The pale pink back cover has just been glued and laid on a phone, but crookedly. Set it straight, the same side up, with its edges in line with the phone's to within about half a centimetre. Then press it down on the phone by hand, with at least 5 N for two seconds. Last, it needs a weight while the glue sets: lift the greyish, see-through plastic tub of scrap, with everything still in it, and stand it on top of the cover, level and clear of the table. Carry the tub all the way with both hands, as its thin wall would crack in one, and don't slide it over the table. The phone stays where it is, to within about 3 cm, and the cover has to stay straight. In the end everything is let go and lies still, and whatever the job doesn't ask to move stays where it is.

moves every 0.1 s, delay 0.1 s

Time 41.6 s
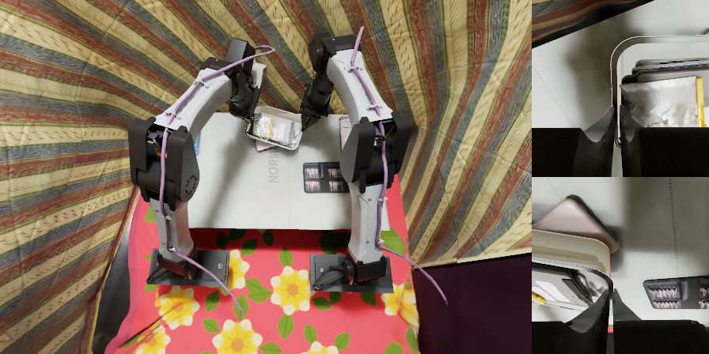C572 R526664341483598495594514469003 L485666350522593528593488466004

R504510497497502496498 L502500496
R503508498498502497498 L502499497
R502508497498502497498 L501499497
R502507496497502498498 L500499498
R502506497498501498499 L500498499
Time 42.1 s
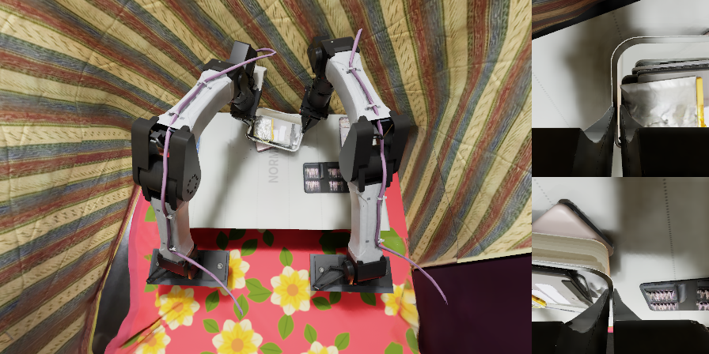C572 R527665341485599493594512469003 L486667349521594527594488468004

R501504499 L499496501
R501503499 L499496502
R501502499 L500496502
R501502499 L500496502
R501502500 L499496502
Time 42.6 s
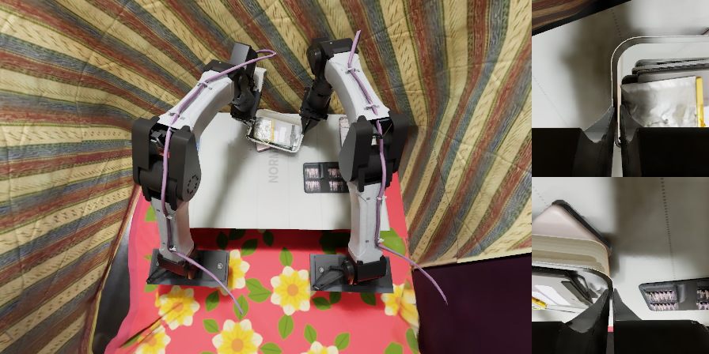C572 R527666340486599493594511469003 L486667348521594526594488468004

L500496502
L500496501
L501496501
L501496501
L501496501
L500496501
L501497501
R500500500 L501497501
R500501500 L501498501
R501503500 L500499501
R501504500 L500500501
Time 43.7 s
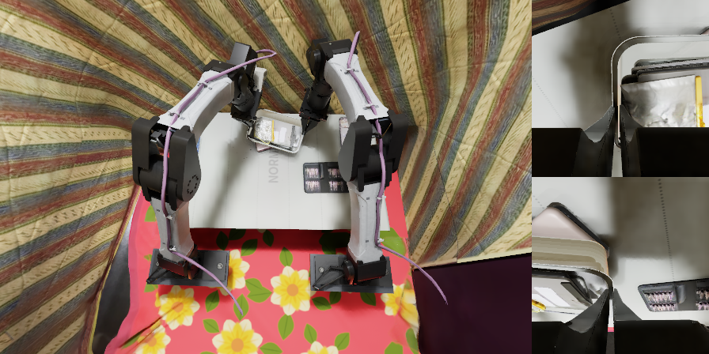C572 R527667340487599492594510468003 L486667348521594526594487468004

R500504500 L500501501
R500504500 L500502500
R500503500 L500503500
R500503500 L499504500
R499502500 L499504501
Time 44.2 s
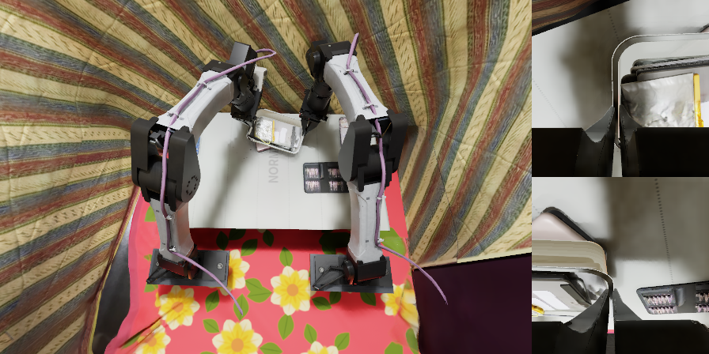C572 R528668340488599492594509468003 L486667348522594526594487468003

L499505500
L499505500
L499505500
L498504501
L499504501
L499504500
L499504500
L499504500
L498504500
L498504500
R499500500500500501518 L498502500499500501518
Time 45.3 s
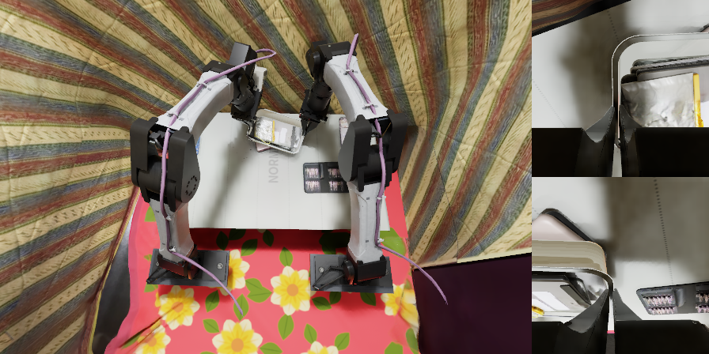C572 R528668340488599492594509468003 L486667348523594527594487468003

R499499500500500501518 L498500499499500501518
R499498500500500502513 L498499498499500501513
R498495501 L497498497
R498493501 L497496497
R498491501 L497494497
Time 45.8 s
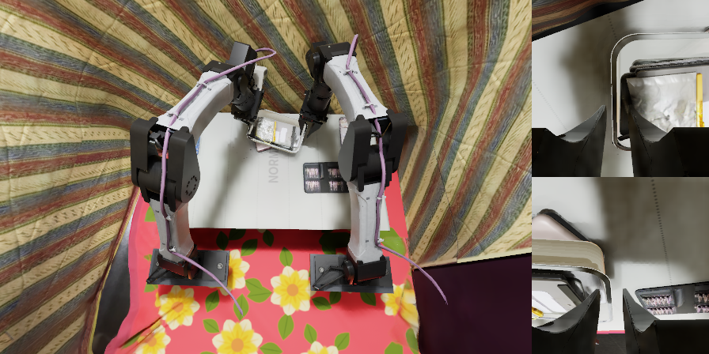C572 R528669340489599491594508468020 L487667349523593528594487468019

R497488502 L497491497
R497485503 L498488498
R497480505503500503500 L498482500
R496475508504500503500 L499476501
R498463506506500502500 L496466502
R500454505508500501500 L494456502
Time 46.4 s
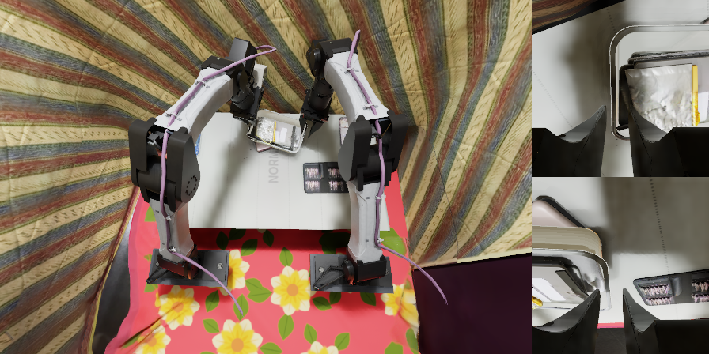C572 R528665339489599489594507468020 L486663348522594526594487468019

R506446499513500500500 L487447506
R511438497518500499500 L480445507
R509445495515500500500 L483463507
R506456499513500501500 L491484505
R503475501507500502500 L497500498497502501500
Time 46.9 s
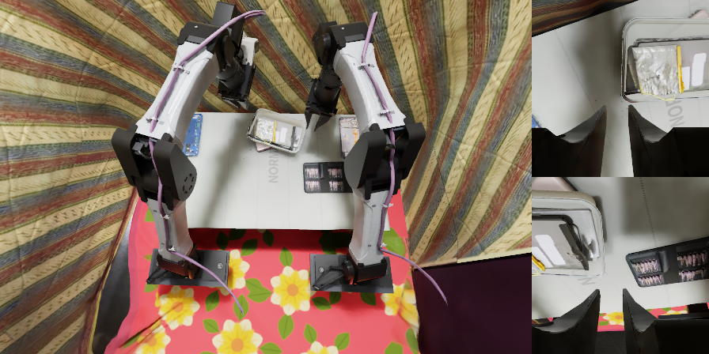C572 R531651337492600498595507468020 L481644351522593530594488469019

R501485500504500502500 L499503496496502501500
R500485501504499502500 L500503498497502501500
R500485500504499502500 L500504498497502501500
R500486501504499502500 L500506498497502500500
R500486500504499502500 L500506499
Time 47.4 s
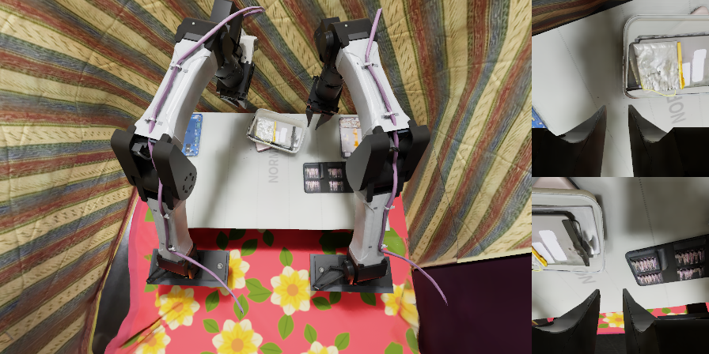C572 R531650337493600500595507469020 L481643350522593529594488468019

R500487500504499502500 L500505499
R500490500503500502500 L500502500
R499496501
hold
R500503501
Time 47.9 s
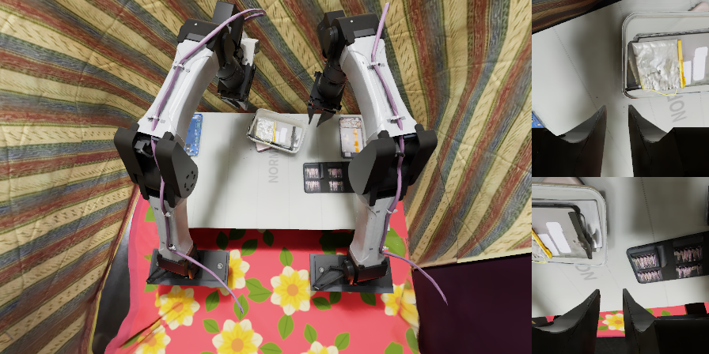C572 R531646337492600504595509470020 L481645350522594527593487467019

R500503501
R500503501
R500503501
R500503501
R500503500
R500503500
R500503500
R500503499
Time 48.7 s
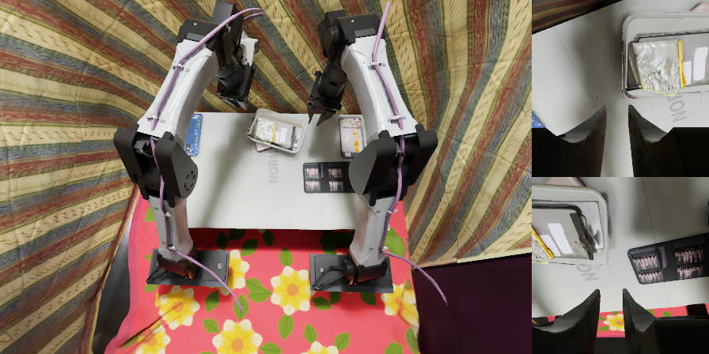C572 R531646337491599504595510469020 L481645350522594527594487467019

R500503499
R500503499
R500502499
hold
hold
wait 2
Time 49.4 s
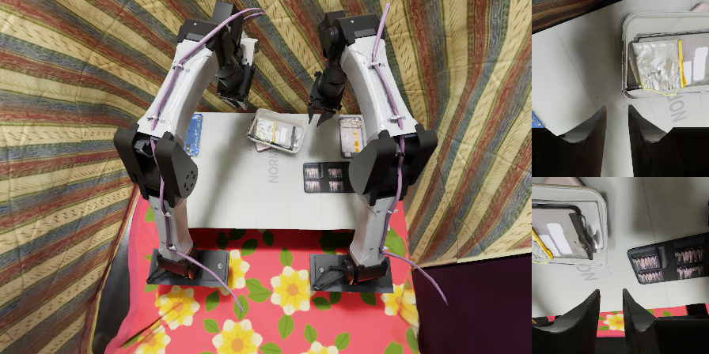C572 R531646337491600504595510469020 L481645350522594527594487467019

hold
hold
hold
hold
hold
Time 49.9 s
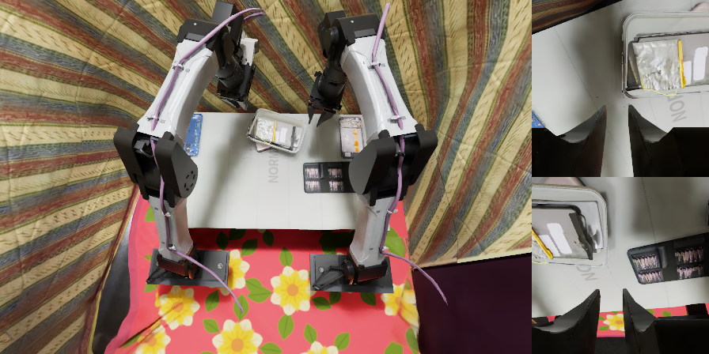C572 R531646337491600504595510469020 L481645350522594527594487467019

hold
hold
hold
hold
hold
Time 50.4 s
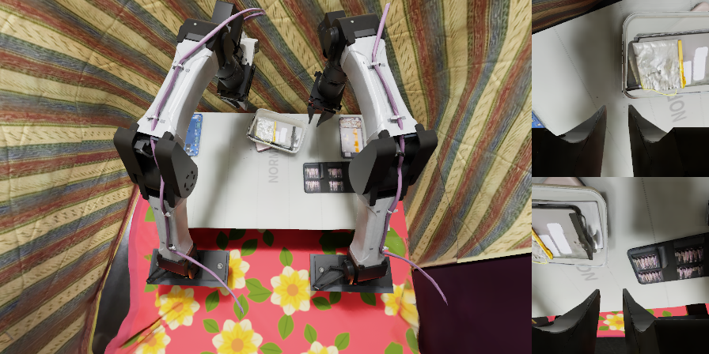C572 R531646337491600504595510469020 L481645350522594527594487467019

done
